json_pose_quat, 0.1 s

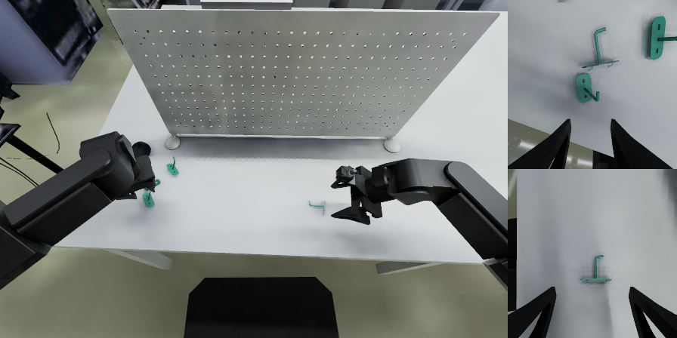R 426 -177 71, 9 57 -82, 99 -16 0, 75. L 453 301 73, -3 2 -100, 43 -90 -3, 41. Base. Camera 216 24 587, 50 0 -86, -1 -100 0
{"right": {"position": [0.426, -0.177, 0.071], "rotation": [0.196, -0.727, -0.616, -0.232], "gripper": 0.075}, "left": {"position": [0.453, 0.301, 0.073], "rotation": [0.013, -0.975, -0.219, 0.014], "gripper": 0.041}, "base": [0.000, 0.000, 0.000]}

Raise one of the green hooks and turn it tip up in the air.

{"right": {"position": [0.427, -0.177, 0.071]}, "left": {"position": [0.455, 0.304, 0.075], "rotation": [0.018, -0.975, -0.220, 0.007]}, "base": [0.000, 0.000, -0.001]}
